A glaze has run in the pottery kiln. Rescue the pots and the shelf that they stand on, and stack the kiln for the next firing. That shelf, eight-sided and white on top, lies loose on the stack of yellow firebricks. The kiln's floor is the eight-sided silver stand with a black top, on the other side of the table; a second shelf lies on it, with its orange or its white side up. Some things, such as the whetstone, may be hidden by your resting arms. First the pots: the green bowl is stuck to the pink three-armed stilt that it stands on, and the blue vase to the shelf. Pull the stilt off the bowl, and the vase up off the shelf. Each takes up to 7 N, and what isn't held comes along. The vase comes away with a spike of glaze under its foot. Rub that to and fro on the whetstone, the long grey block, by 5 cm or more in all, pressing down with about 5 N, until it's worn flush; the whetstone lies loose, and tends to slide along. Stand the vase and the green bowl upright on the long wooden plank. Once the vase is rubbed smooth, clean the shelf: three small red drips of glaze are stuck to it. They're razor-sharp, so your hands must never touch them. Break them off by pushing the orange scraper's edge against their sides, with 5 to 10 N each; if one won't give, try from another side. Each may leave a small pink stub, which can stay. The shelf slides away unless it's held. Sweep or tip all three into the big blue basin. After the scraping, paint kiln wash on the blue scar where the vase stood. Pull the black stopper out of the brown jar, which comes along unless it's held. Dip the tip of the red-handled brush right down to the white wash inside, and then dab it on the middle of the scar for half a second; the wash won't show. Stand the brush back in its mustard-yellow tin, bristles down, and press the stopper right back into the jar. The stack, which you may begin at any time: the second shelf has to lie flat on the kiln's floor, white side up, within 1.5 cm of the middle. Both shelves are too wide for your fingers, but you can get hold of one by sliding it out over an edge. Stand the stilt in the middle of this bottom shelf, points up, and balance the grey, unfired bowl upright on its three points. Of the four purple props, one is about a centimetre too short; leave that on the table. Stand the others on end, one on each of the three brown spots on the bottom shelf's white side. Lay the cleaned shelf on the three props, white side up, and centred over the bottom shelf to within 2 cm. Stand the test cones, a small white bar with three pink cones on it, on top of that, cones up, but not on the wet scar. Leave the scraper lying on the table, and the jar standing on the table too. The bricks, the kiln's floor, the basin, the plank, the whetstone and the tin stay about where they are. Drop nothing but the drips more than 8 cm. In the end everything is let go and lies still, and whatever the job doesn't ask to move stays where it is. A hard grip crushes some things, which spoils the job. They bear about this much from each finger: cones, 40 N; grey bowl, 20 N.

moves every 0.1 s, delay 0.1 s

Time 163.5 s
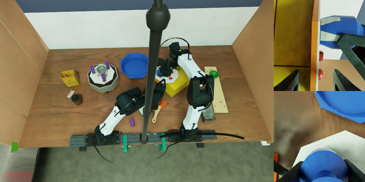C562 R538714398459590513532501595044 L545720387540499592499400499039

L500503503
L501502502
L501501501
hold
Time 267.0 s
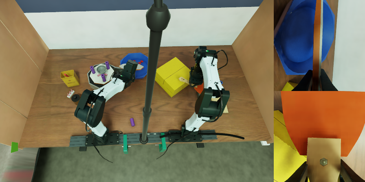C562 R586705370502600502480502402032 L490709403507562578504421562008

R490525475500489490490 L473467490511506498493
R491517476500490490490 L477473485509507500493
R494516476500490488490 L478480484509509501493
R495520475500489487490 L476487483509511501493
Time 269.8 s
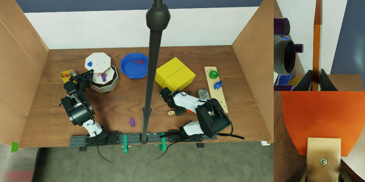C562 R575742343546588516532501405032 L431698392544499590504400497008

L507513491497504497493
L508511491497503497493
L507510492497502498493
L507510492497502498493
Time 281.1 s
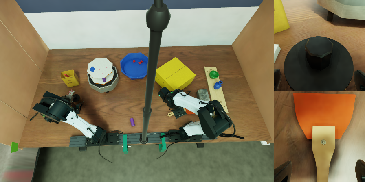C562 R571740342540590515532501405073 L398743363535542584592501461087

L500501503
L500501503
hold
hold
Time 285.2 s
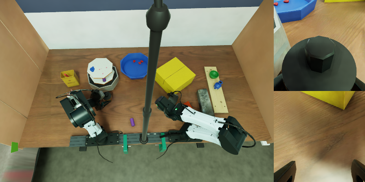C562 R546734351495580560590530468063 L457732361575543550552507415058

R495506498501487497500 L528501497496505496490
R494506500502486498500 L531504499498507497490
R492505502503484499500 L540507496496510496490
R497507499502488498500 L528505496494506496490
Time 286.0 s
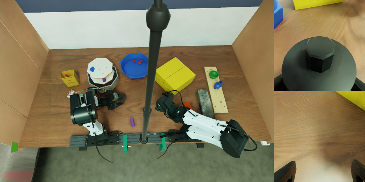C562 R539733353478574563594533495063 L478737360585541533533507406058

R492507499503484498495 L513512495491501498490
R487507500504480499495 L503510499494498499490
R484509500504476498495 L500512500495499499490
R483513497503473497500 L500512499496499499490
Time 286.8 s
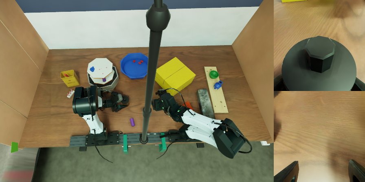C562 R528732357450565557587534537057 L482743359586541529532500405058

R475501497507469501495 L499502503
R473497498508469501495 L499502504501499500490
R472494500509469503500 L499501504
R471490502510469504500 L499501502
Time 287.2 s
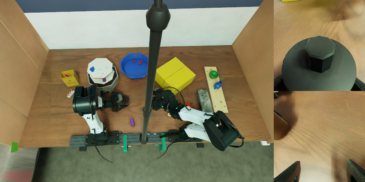C562 R521733359436561546573531561052 L481743360586541530532503405058

R472490501510469504500 L499502500
R473491499510469504500
R473491500511469505495
R474491500511469505495
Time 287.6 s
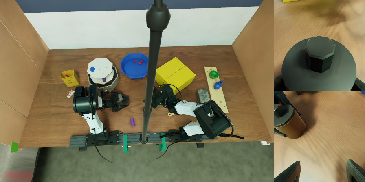C562 R513732361424557531553528580050 L481744359586541530532501405058

R475491500511469506500
R475491500512469506500
R476492498511470506500
R477493497511470506500
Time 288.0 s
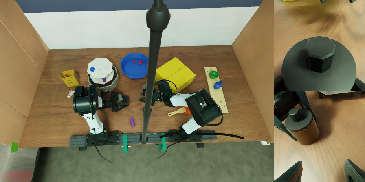C562 R505731362416553512528522594048 L481744359586541530532501405058

R477492497511470507500
R477492496512470507500
R483492495510477507500
R485492495510479508500
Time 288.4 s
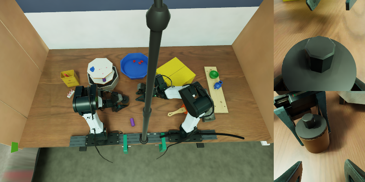C562 R498731363414551494503515599048 L481744359586541530532501405058

R486494494508480507500
R485495495508480507500
R488495495507484507500
R489495495507485507500
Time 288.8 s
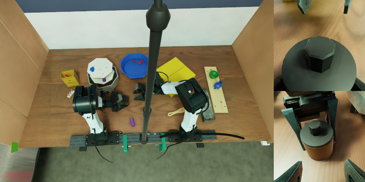C562 R494730363414549484487509599048 L481744359586541529532500405058

R490497494505486506500
R489498495505485506500
R489498495506485506500
R491497496506487506500
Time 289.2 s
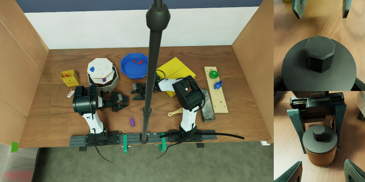C562 R492731362417549475475507597048 L481744359586541529532500405058

R494497497505491506500
R496497497503494506500
R497498496500496505500
R498498496499496504500
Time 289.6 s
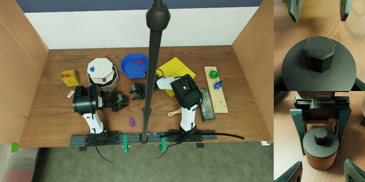C562 R491730362417549473470502595048 L481744359586541529532500405058

R498498496499497504500
R498498497499497503500
R499498498
hold
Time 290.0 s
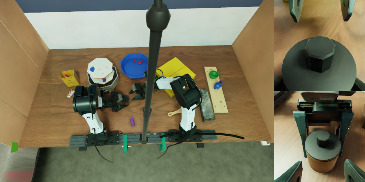C562 R490730362416546470467501594048 L481744360586541529532501405058

hold
hold
hold
hold
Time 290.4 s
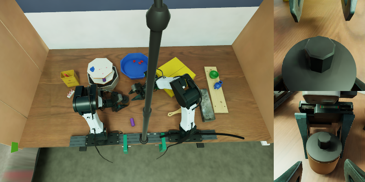C562 R490730361416545470467501594048 L481744360586541529532501405058

R495505500
R490509499501501500500
R485508497
R485507493497502498500
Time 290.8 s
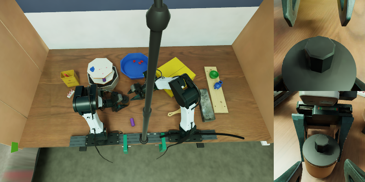C562 R486730362415544470465496594048 L481744360586541529532501405058

R492508493496503496500
R494510494496503495500
R494510496496503496500
R493510496497503496500
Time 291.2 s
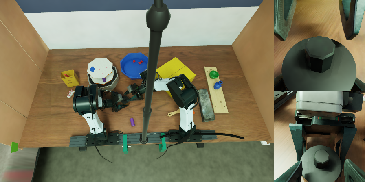C562 R482730360415543469464497593048 L481744360586541529532501405058

R495509497497503496500
R496507498498504496500
R495507499499504497500
R497507499499503497500
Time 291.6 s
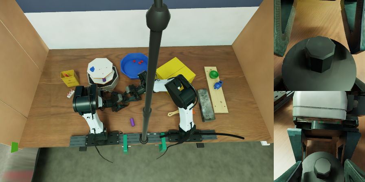C562 R479730359415543469465498594048 L481744360586541529532501405058

R499509498498503496494
R500509499498503496494
R499508499498503496493
R499507499499503497495
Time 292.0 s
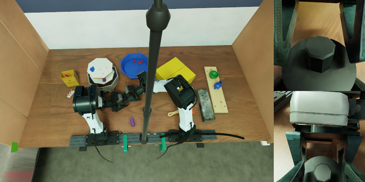C562 R478730358416543468465499594041 L481744360586541529532501405058

R500507501499503497500
R501506501499503497500
R502507501499503497500
R502506501499503497500
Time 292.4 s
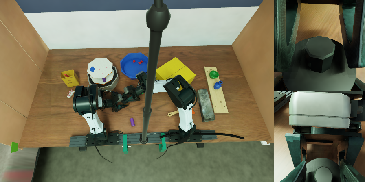C562 R478730358416543469465500594038 L481744360586541529532501405058

R502506501500503497500
R502506500500502498500
R502505499
R502504498
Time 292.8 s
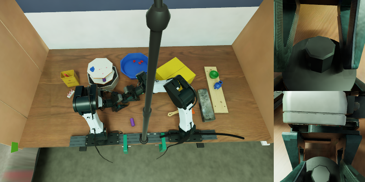C562 R478731359416545470467500594038 L481744360586541529532501405058

R501503498
hold
hold
hold
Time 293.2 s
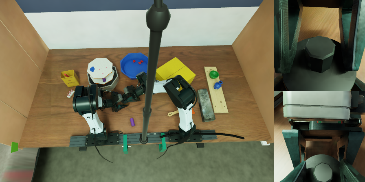C562 R478732358416545471467500594038 L481744360586541529532501405058

hold
R500500500500500500462
R500500500500500500462
R500500500500500500482
R500500500499500500482
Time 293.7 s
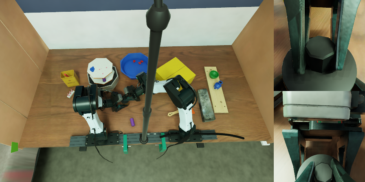C562 R478732358416545471467500594019 L481744360586541530532501405058

R500500500499500500482
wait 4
R500494500
R501488500
R500482500
R500476500
R500471501
R499465501502499503490
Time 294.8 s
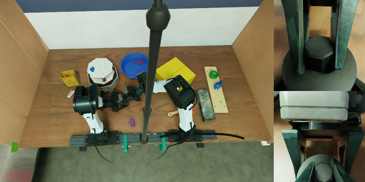C562 R479731358417547470468503595019 L482743359587540528531500405058

R498467502503499504490 L498501501
R497469502504499505490 L497502502
R497470502504499506490 L497503502
R497470502504499506490 L497503502
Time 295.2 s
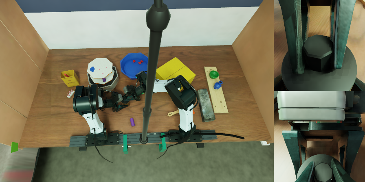C562 R479731358418549470468505595019 L483742359588539528530500405058

R498471502504499506490 L497503501
R498471502503499505490 L497503501
R498473501503498506490 L497504501
R497475501503498506490 L497506501498498503490
R497483501502498505490 L498506500497498502490
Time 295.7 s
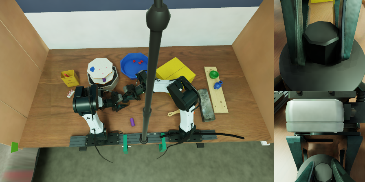C562 R478723357416546470467501594019 L481744360585542531533503406058

R498501503 L503500497498502498490
R500512503 L503499496498502498490
R501513503500501497490 L503500497
R501513503500501497490 L503500497
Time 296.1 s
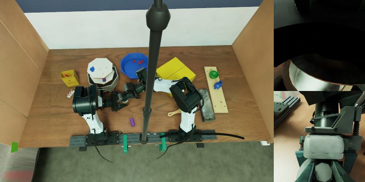C562 R478720357415543469465500594019 L481744360585543530533502405058

R500512503500501497490 L503500497
R500510503 L503500497
R500506503 L503499497
R500502502 L502499497
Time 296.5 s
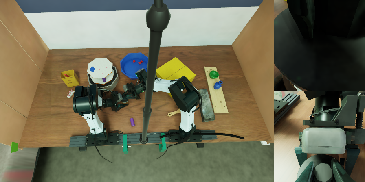C562 R478723357416545469466501594019 L481744360586542530532502405058

L501499497
L501499498
L501499498
L501499498
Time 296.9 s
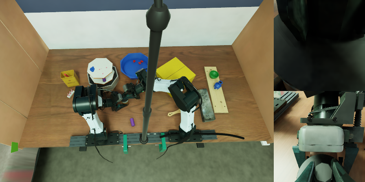C562 R478723358416546470466500594019 L481744360586542530532502405058

L501499498
L501499498
hold
hold
hold
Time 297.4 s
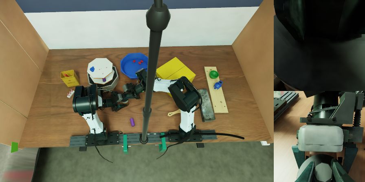C562 R478723358416546470466500594019 L481744360586542529532502405058

R512500504 L501500499500500499537
R524500507 L501500499500500499537
R532498512 L501500499500500499524
R534494512503499504490
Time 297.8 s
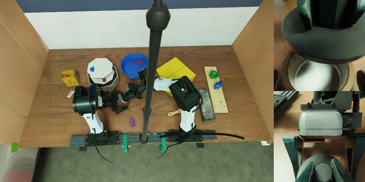C562 R485726360418548470469506595019 L481744360586542529532502405093

R521490506504497505490
R518488505505497506490
R517487505505497506490
R519488506504497506490
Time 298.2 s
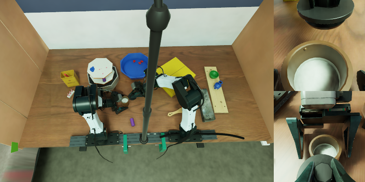C562 R493727362418549470469507595019 L481744360586541530532501405093

R512487505505498506490
R508488504505497506490
R508490502503498505490
R509490503503498505490
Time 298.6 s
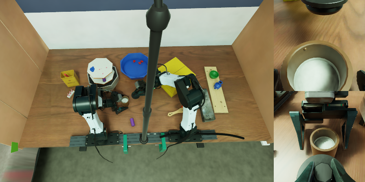C562 R497725364418548470468504595019 L481744360586541530532501405093

R509492503503499505490
R508492503502498504490
R508493502501499504490
R507494503502499504490
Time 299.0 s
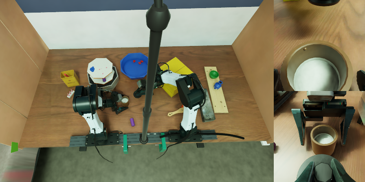C562 R500724365418548470467503594019 L481744360586541530532501405093

R506496502501499504490
R503496500500499504490
R501496500500499504490
R500496499499499503490
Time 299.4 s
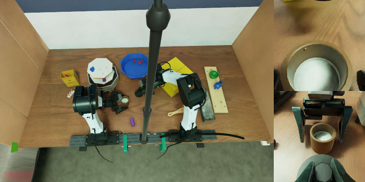C562 R502724366417548471467500594019 L481744360586541530532501405093

R500496499499500503490
R499496500499500503490
R500497499498500503490
R500497499
